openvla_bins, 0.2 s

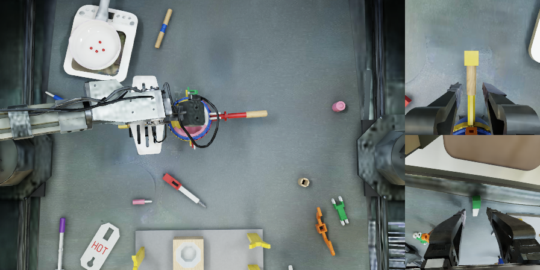R 214 337 809, -6 -18 98, -98 21 -3, 34. L -143 -32 751, -27 7 96, -8 -100 5, 24. Camera 849, 0 -7 -100

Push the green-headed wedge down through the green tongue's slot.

128 128 128 128 128 128 145 128 128 128 128 128 128 106
